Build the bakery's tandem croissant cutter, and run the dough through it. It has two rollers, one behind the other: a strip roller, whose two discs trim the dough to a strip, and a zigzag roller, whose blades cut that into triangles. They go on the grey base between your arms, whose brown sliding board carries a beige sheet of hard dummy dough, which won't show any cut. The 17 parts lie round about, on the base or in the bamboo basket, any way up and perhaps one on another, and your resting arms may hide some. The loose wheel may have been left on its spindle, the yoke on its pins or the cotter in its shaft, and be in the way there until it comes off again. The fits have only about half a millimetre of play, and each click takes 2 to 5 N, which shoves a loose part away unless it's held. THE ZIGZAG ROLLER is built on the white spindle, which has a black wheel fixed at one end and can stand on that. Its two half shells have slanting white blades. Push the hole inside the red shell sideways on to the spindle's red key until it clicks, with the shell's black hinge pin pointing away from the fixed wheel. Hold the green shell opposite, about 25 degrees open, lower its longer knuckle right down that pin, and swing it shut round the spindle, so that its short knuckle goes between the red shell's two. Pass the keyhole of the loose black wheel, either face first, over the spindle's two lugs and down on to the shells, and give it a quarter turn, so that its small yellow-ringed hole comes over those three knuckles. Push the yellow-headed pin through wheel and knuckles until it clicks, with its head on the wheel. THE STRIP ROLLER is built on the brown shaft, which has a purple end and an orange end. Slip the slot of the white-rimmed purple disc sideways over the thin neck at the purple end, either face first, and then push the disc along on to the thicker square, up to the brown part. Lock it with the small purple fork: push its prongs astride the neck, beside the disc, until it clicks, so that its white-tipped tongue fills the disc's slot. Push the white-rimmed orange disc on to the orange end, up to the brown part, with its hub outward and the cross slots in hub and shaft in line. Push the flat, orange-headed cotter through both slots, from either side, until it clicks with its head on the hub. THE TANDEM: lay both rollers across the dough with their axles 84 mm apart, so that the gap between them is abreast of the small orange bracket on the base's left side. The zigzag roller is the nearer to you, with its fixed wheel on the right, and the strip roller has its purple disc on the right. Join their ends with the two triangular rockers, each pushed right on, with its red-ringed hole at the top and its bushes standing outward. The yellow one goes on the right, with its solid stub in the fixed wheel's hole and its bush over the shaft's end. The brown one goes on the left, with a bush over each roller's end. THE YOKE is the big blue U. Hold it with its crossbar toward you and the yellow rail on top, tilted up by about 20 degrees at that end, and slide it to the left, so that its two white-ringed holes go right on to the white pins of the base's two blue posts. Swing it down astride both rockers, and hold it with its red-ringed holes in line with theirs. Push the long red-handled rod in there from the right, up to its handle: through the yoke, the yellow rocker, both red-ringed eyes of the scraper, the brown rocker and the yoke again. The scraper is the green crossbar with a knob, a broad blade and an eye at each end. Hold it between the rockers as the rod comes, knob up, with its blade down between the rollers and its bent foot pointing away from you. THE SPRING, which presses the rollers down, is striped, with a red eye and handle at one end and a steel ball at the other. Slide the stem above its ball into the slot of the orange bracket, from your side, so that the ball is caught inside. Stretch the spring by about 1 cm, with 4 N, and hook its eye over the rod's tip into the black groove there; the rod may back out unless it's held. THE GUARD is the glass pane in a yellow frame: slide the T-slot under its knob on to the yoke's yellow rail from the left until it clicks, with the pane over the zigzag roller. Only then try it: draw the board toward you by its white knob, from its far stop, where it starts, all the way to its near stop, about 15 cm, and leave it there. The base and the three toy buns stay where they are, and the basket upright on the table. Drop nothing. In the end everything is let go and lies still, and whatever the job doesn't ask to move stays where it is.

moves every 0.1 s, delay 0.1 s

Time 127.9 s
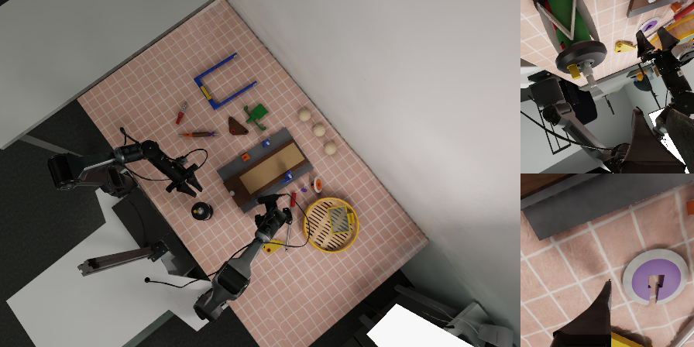C582 R515847256498600499597502522086 L447801279566546441575460553025

R501510500
R501511500
R501510501
R501507500
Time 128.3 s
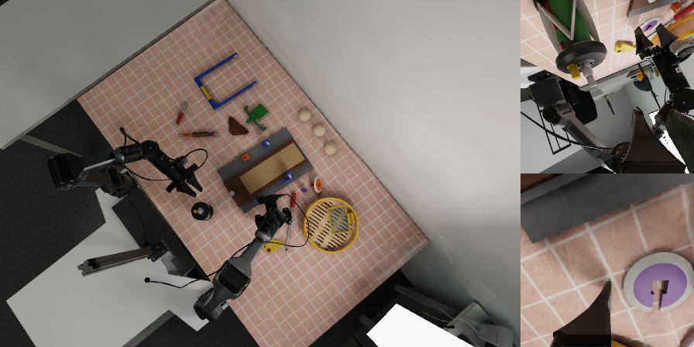C582 R515850256498600499597502522086 L447801279566546441575460553025

R501504500
R501503500
R501502500
R501502500
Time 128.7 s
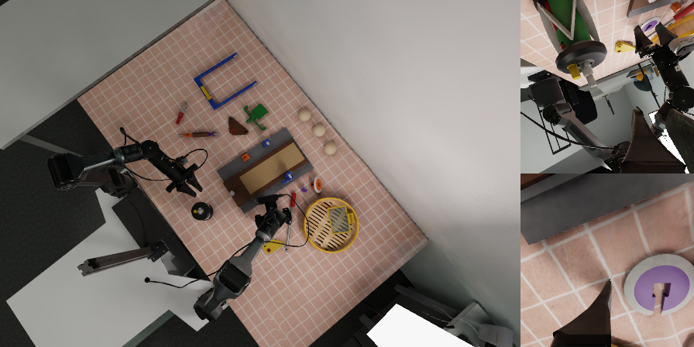C582 R515851256498600499597502522086 L447801279566546441575460553025

R501502500
hold
hold
hold
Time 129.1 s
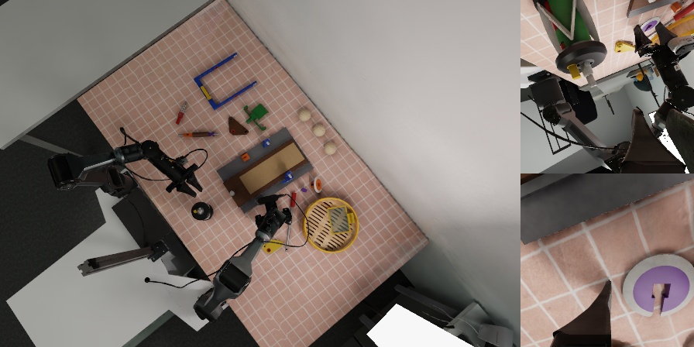C582 R515851256499600500597501523086 L447801279566546441575460553025

R499500500500500500460
R499500500500500500460
R499500501500500500460
R499500501500500500460
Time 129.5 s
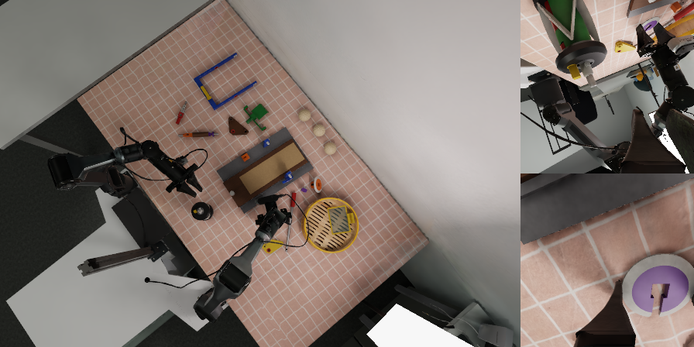C582 R515852256499600499597501523067 L447801279566546441575460553025

R500500500500500500460
R500500500500500500460
R500494500
R500488500
R500478500
R501469501
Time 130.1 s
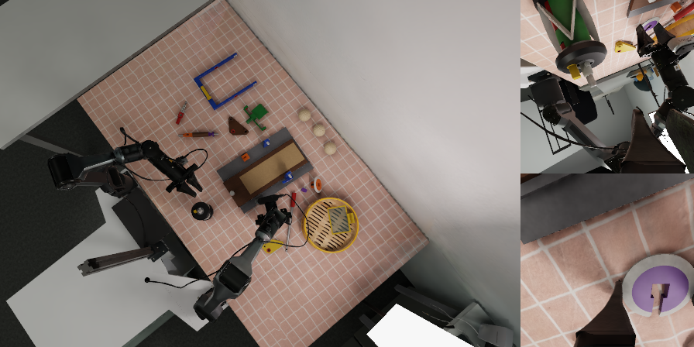C582 R515851256499600500597501523067 L447801279566546441575460553025

R501474501
R500483501
R500491500
R500493500
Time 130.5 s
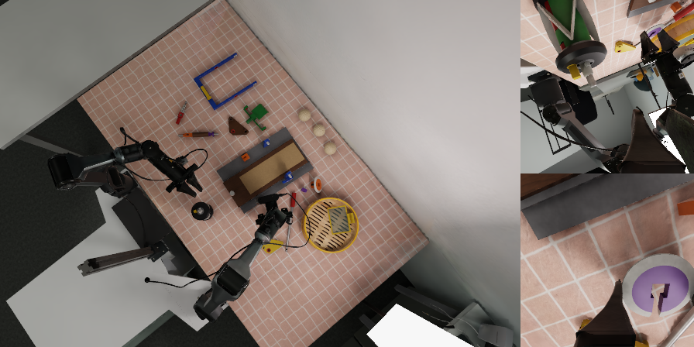C582 R515845257500600500597500523067 L447801279566546441575460553025

R500493500
R500493500
R500494500
R500496500
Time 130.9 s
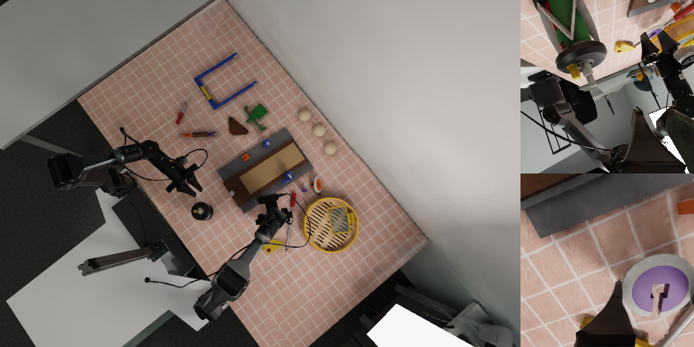C582 R515844257500600500597500523067 L447801279566546441575460553025

hold
hold
hold
hold
L501504503505503499511
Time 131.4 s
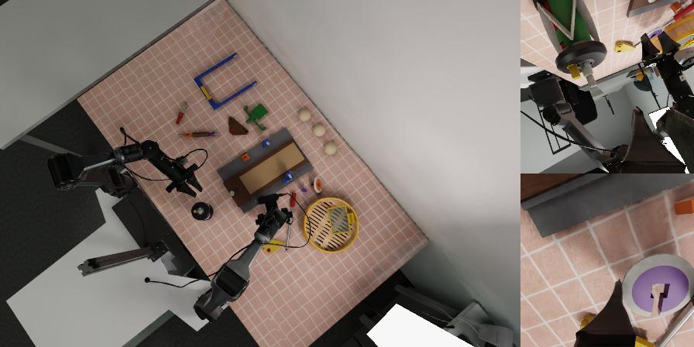C582 R515844257500600500597500523067 L447801279566546441575460553025

L501508506510506498511
L502514510516510497505
L501521513519512498500
L501524516520514499500
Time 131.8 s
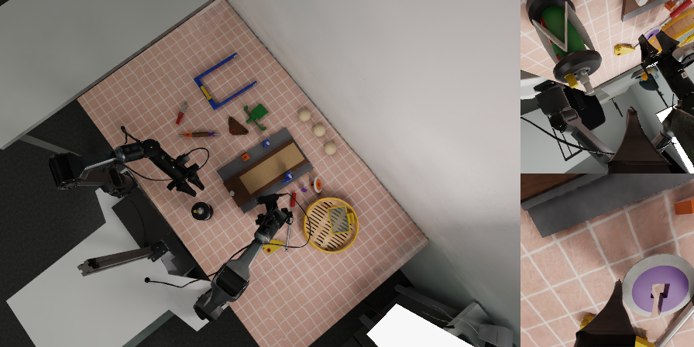C582 R515844257500600500597500523067 L448801280564549441576452543035

L500525517521515499500
L500525518521515499500
L499525518521516499500
L499525520520516499500
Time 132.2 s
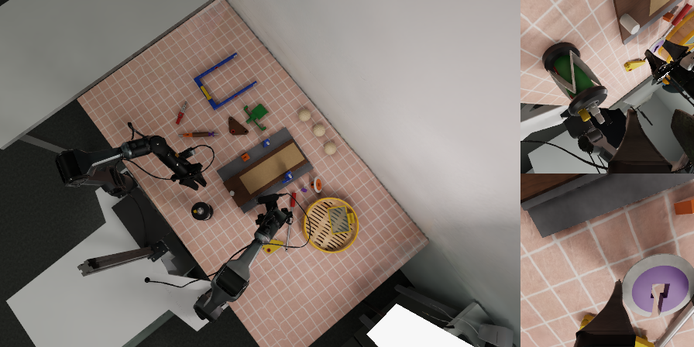C582 R515844257500600500597500523067 L449807286557560444579442519035

L498525521520516499500
L498525523520517500500
L497524523520517500500
L497524525519517501500
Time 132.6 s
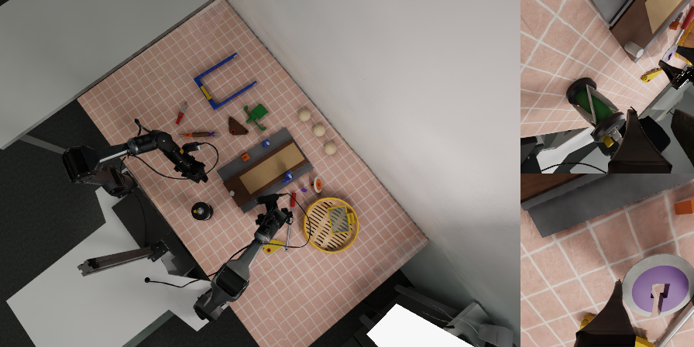C582 R515844257500600500597500523067 L449813292550570449578438491035

L496524525519518501500
L496524527519518501500
L495524528519518501500
L495523529518519502500
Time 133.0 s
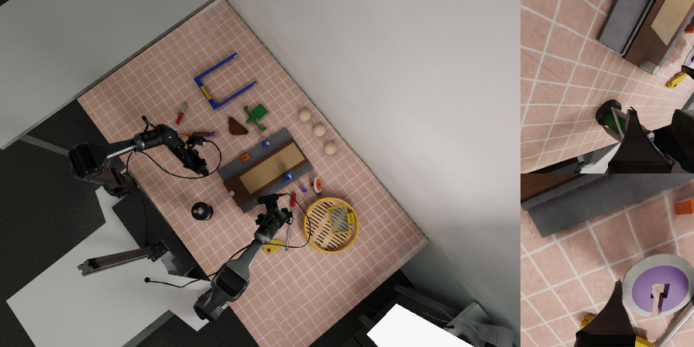C582 R515844257500600500597500523067 L448819300541580456573442464035

L494523530518519503500
L494523531517519503500
L493522531517519503500
L493522532517520504500
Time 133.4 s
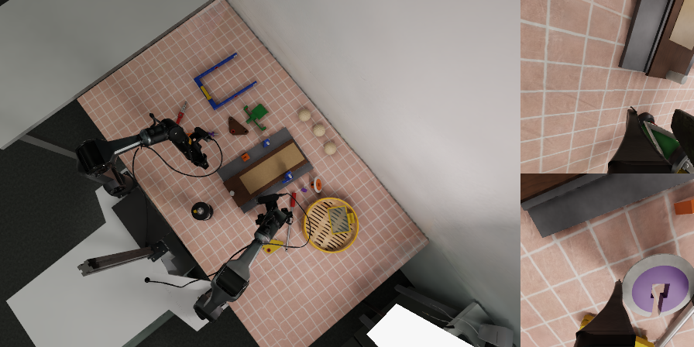C582 R515844257500600500597500523067 L447825310533588464563452440035

L493521533516520504500
L492521534516520505500
L491520535516520505500
L491519535515521506500
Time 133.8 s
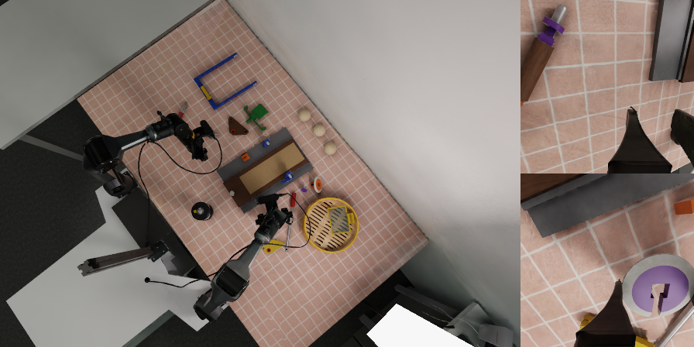C582 R515844257500600500597500523067 L446830320524594474549465420035

L491519536515521507500
L490518537515521507500
L490517535514520507500
L492513526510514506500
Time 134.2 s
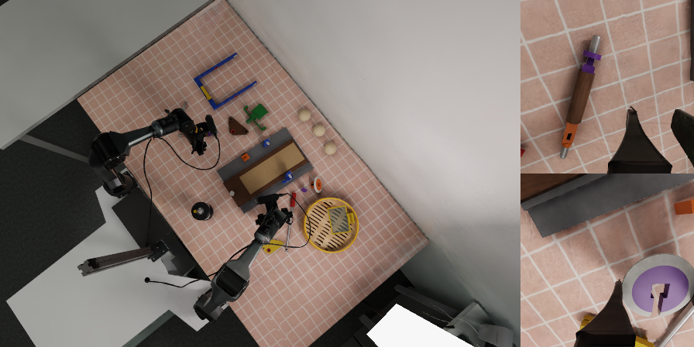C582 R515844257500600500597500523067 L444835331514598485530481406035

L493511522508512506500
L494510520507511506500
L494510520506510505500
L494509518506509505500
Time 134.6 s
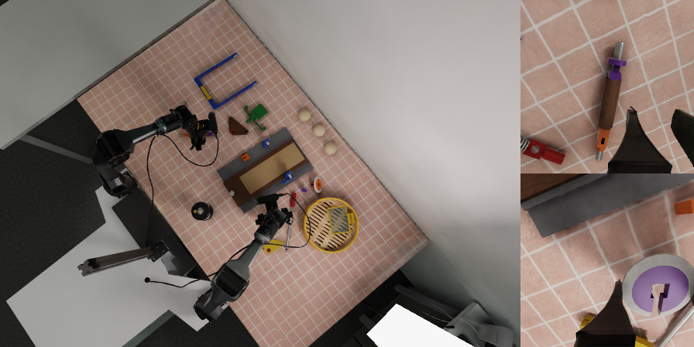C582 R515844257500600500597500523067 L443837338508599492517491402035

L494508513504506504500
L495507511503505504500
L495507510503505504500
L495507511504506504500
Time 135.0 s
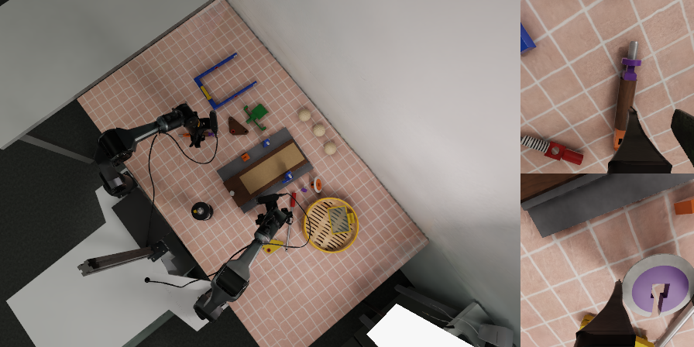C582 R515844257500600500597500523067 L442838341505600495510495401035

L495507512504506504500
L496507512504505503500
L496507509502503503500
L497506506501502502500
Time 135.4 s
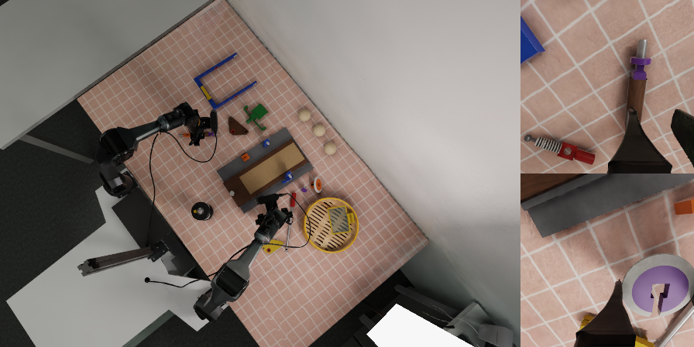C582 R515844257500600500597500523067 L441838344503600498505498400035

L498505504
L498505503
L498505502
L498505502
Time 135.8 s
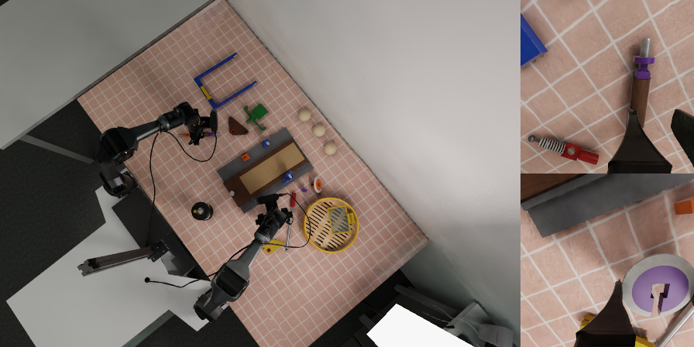C582 R515844257500600500597500523067 L441839345503600498504498400035

L498504502
L499503502
L499502501
hold
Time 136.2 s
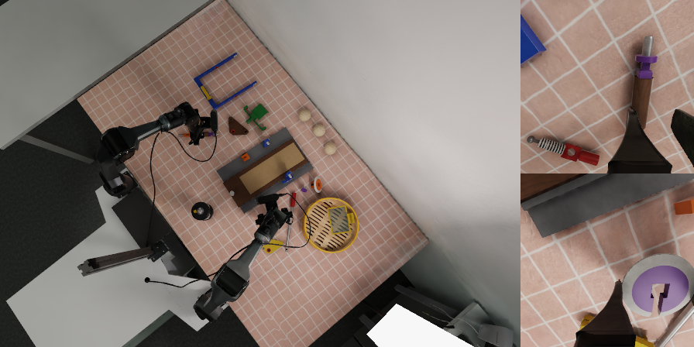C582 R515844257500600500597500523067 L440840345501600498504498400035

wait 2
L499509500501500501500
L499516501
L499518501
L500517501
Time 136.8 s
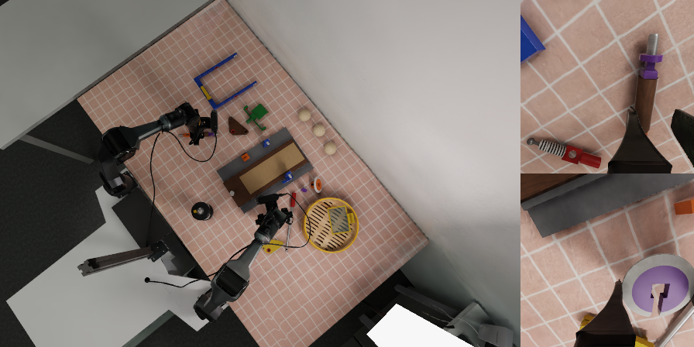C582 R515844257500600500597500523067 L440842345500600499503499400035

L500514500
L501513500
L500512500
L500510500
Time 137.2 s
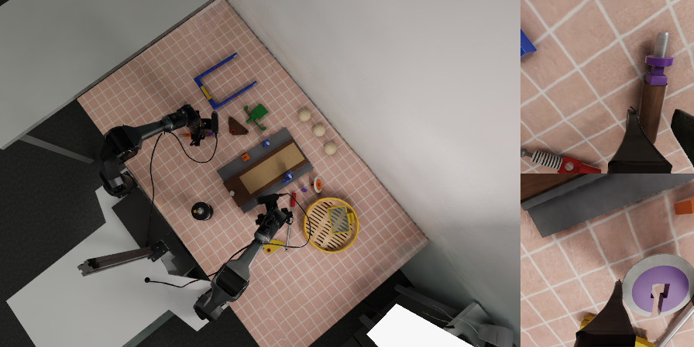C582 R515844257500600500597500523067 L440846346500600499503499400035

L500509499
L500510499
L500509499
L500506499
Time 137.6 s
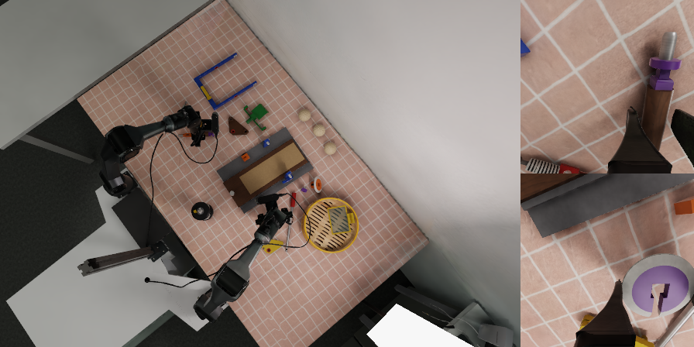C582 R515844257500600500597500523067 L440849346500600499503499400035

L500504499
L500503500
L500502500
L500502499
hold
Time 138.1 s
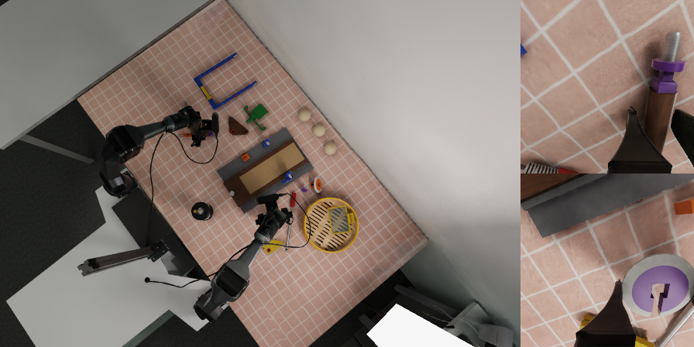C582 R515844257500600500597500523067 L440850346500600499503499400035

hold
L500501500501500500465
L500500500501500500465
L500500500500500500480
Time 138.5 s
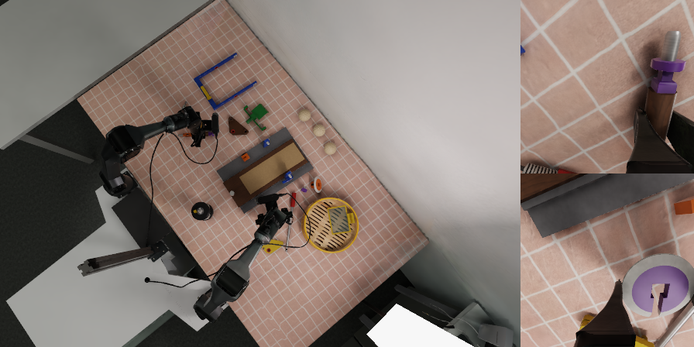C582 R515844257500600500597500523067 L440850346500600500503500400020

L500500500500500500481
L500500500500500500481
L500500500500500500481
L500494500
L500488500
L500479499
L500470500
L502472501
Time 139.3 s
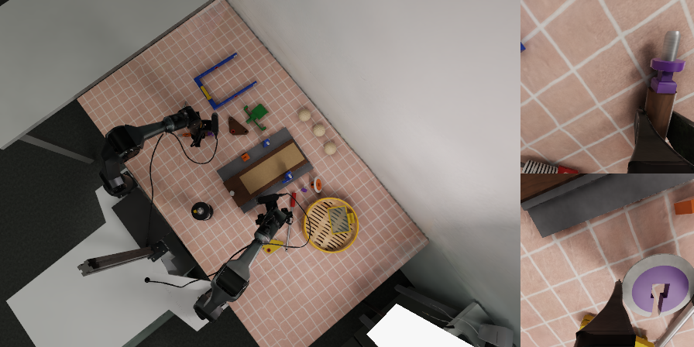C582 R515844257500600500597500523067 L439849346500600499503499400020

L503480501
L502487501
L502490501
L502490501
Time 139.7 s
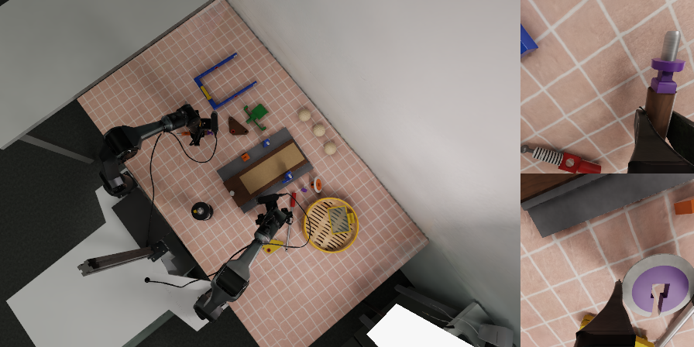C582 R515844257500600500597500523067 L439845346500600499503499400020

L502492501
L501495501
L501498500
hold
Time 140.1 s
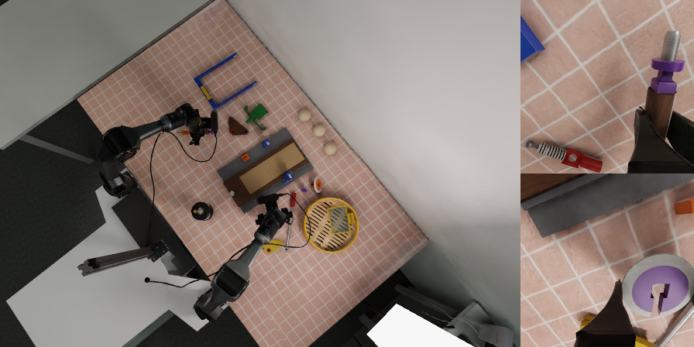C582 R515844257500600500597500523067 L440843346500600500503500400020

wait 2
L505494490499504497490
L510488480498508495490
L514484470497512492490
L515483462495515491490
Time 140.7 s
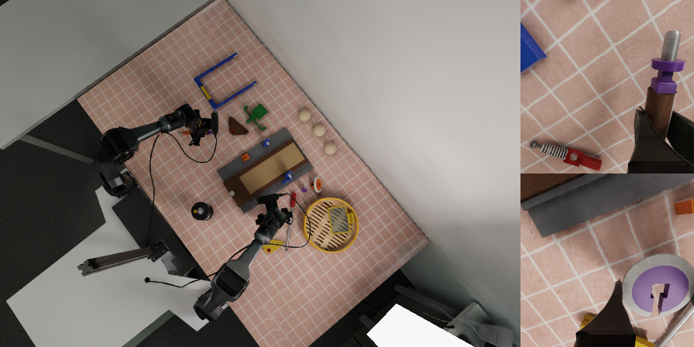C582 R515844257500600500597500523067 L442839344504600500499501400020

L512487465495513492490
L511487465495513492490
L510486463496514491490
L509487466496513492490
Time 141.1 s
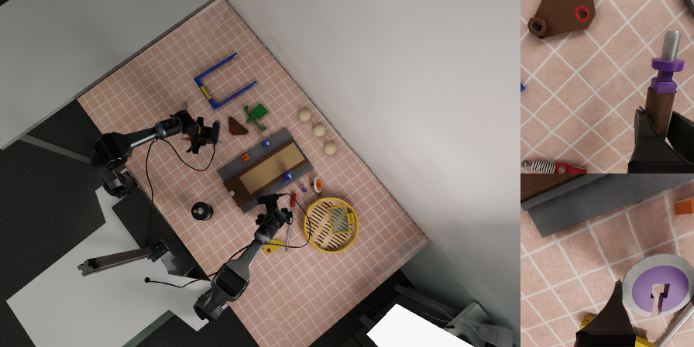C582 R515844257500600500597500523067 L446833333513599495484497401020

L510484462496514491490
L511481458496516489490
L510478453496518487490
L509477451495519486490
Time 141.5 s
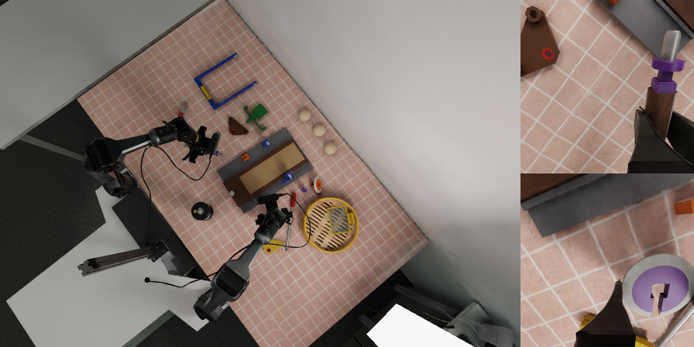C582 R515844257500600500597500523067 L449826321522597488467496406020

L508476451495518485490
L506476451496518485490
L504475452496518485490
L503475453496518485490
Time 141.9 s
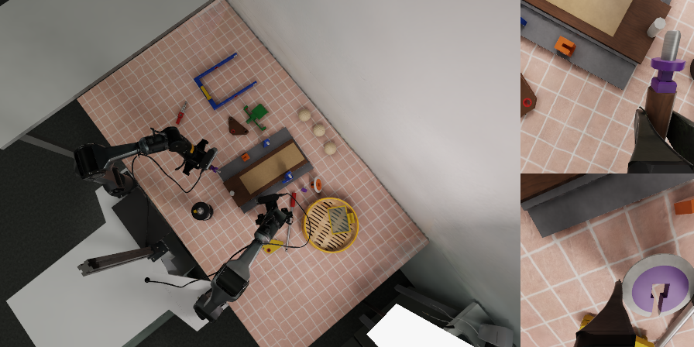C582 R515844257500600500597500523067 L451817305533592478447499415020

L500475454496517485490
L498476455496516485490
L498480462497513487490
L498484470497511489490
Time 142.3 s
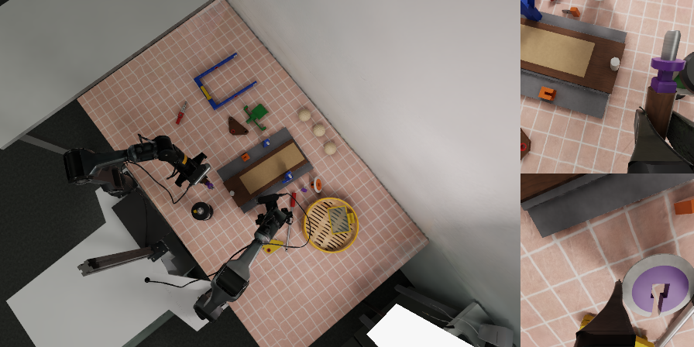C582 R515844257500600500597500523067 L450808290542585467432505427020

L500492482498506493490
L501498491498502496490
L502501497
L503502499
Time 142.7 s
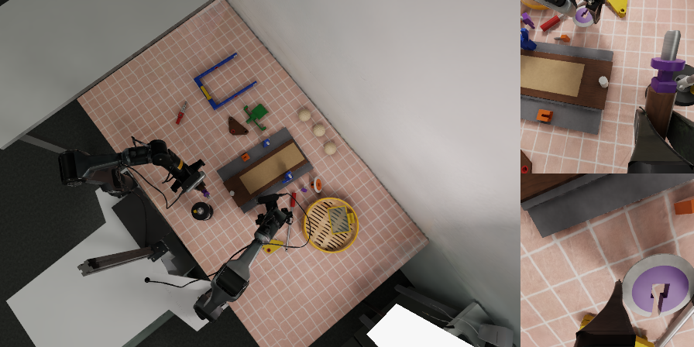C582 R515844257500600500597500523067 L449804285545581463427509433020

L503502499
L503502499
L502502499
L501502499
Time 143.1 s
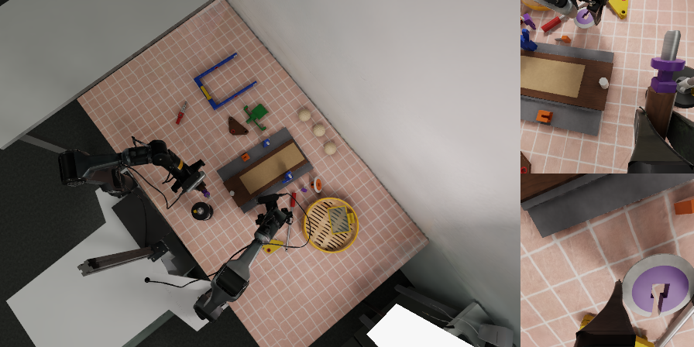C582 R515844257500600500597500523067 L450804285546581462427509432020

hold
hold
hold
hold
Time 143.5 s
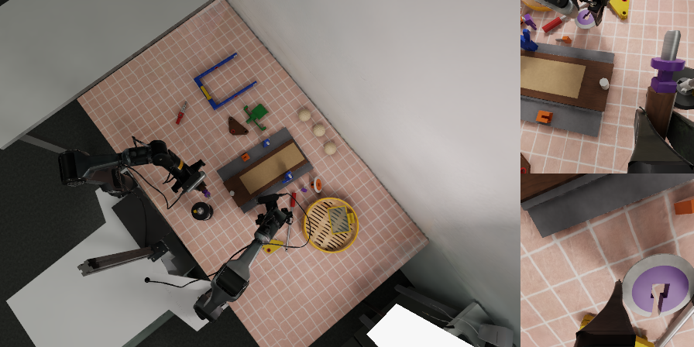C582 R515844257500600500597500523067 L450805284546580462428509432020

R491493508503498502490
R482487516507496504490
R472474528513492505490
R464464537518490506490
R461456540521488505490
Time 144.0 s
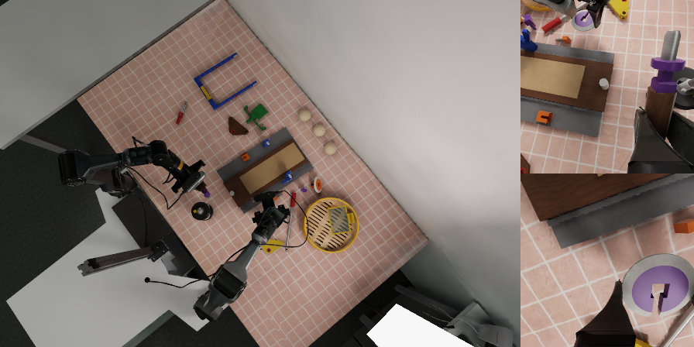C582 R510839262497600508596501527067 L450805284546580462427509432020

R462451541522488504490
R463448539522488503490
R464446537523489503490
R464444534523489503490
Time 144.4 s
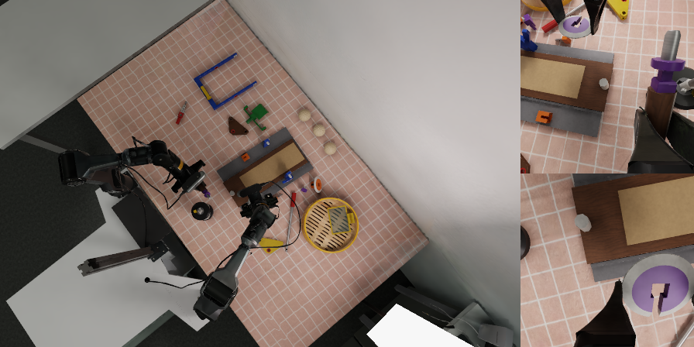C582 R498823273490595529592498539067 L450805284546580462427509432020

R463443532523489502490
R461442528523489502490
R459442525523488503490
R455444520523487504490
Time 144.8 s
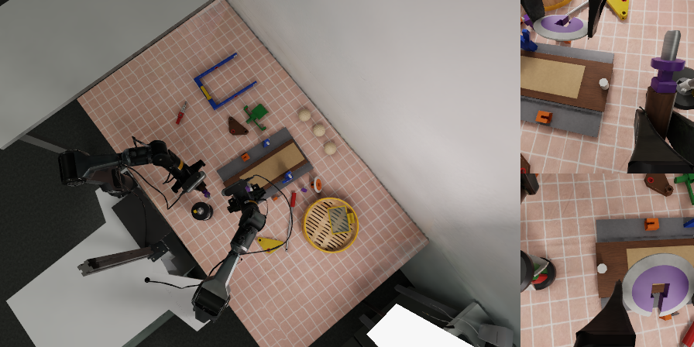C582 R485805282483586548586490549067 L450805284546580462427509432020

R452445517522487505490
R453456511519488506490
R456467505515489507490
R459475502512490507490
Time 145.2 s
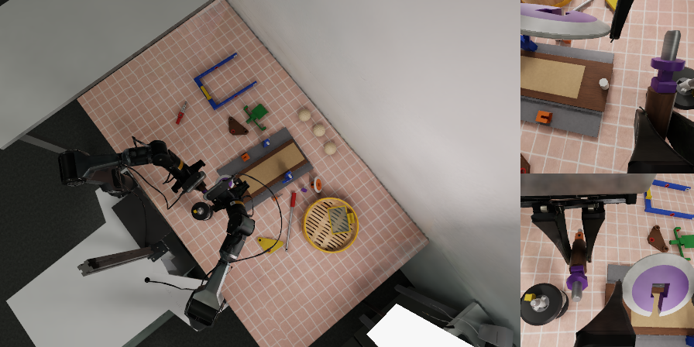C582 R470789286470573562579482559067 L450805284546580462427509432020

R472484502508494505490
R474493500506495506490
R475499498504495507490
R475501497503495507490
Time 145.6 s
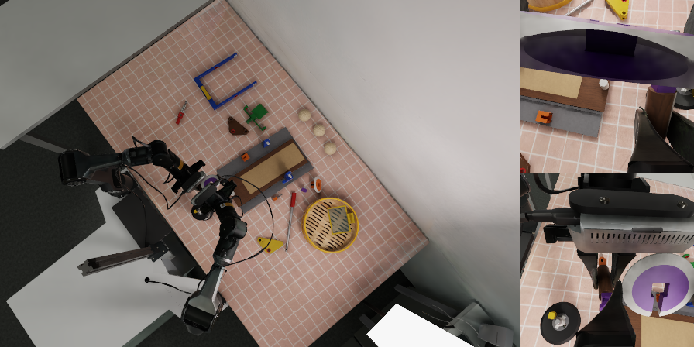C582 R460785285460566564575482564067 L450805284546580462427509432020

R477500497503496507490
R481499498503497506490
R488499500503498504490
R492501501502499503490
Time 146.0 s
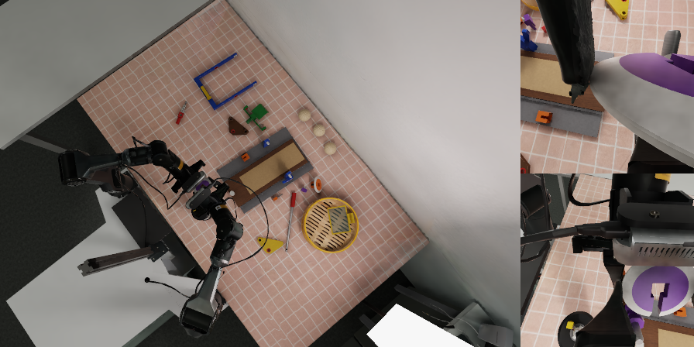C582 R453786283453562563572486568067 L450805284546580462427509432020

R494503500502499503490
R495504499501499503490
R495505499501499503490
R495505499501500503490
